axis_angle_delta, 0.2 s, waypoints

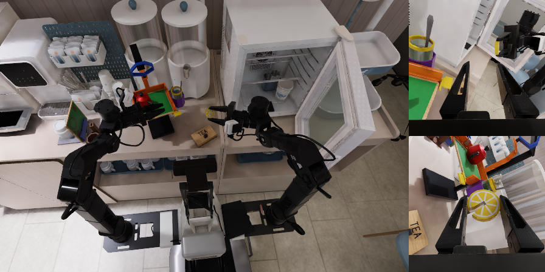R 328 -81 260, 37 92 -8, 48 -12 87, 40. L 349 106 296, 31 -95 0, -89 -30 35, 33. Camera -162 -17 917, 51 -4 -86, -10 -100 -2

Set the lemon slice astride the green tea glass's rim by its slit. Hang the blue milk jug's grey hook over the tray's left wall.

right rotation: -0.68 -0.56 -0.48 0.1; gripper: 0.0
left position: 0.3 -3.8 -0.6; rotation: -0.30 0.32 -0.90 5.0; gripper: 3.2
